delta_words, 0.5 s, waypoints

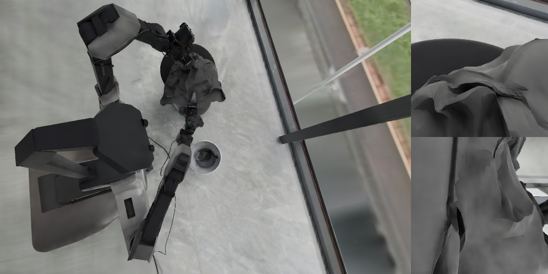R -58 737 352, 12 1 99, 0 -100 1, 21. L -75 669 502, 37 88 29, 60 1 -80, 0. Camera 1205, 0 99 17, 100 0 0

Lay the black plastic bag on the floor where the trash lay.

R right 1 up 10 near 5 tipnear 1 cw 1 close 21 L left 2 up 46 near 4 tipnear 1 tipleft 1
